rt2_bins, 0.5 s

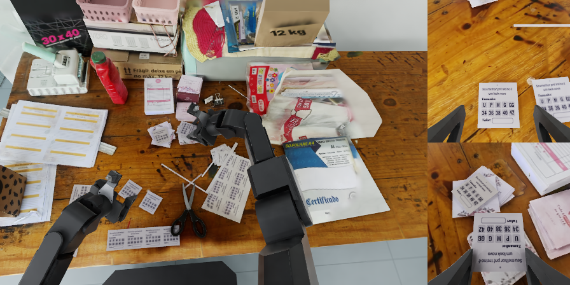R 574 -121 46, 27 65 -71, 92 -39 -1, 49. L 382 89 41, 56 -43 -71, -61 -79 0, 68. Camera 148 -87 821, 44 -12 -89, -9 -99 8

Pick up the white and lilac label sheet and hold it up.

0 128 128 128 128 128 127 157 126 129 118 128 128 128 77
